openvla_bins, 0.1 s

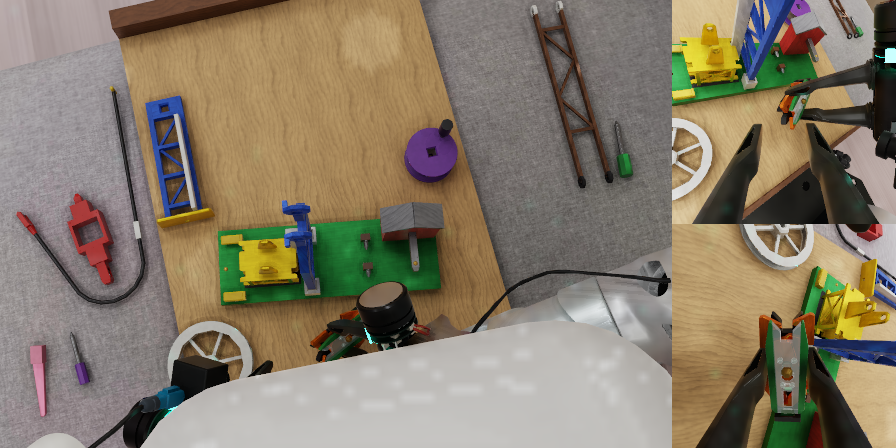R 7 110 682, -62 -9 78, -33 -87 -37, 24. L -48 133 622, 47 -48 74, 88 15 -46, 28. Camera 781, 0 -20 -98

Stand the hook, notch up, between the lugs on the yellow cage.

128 128 127 130 127 128 0 130 129 129 126 128 129 200
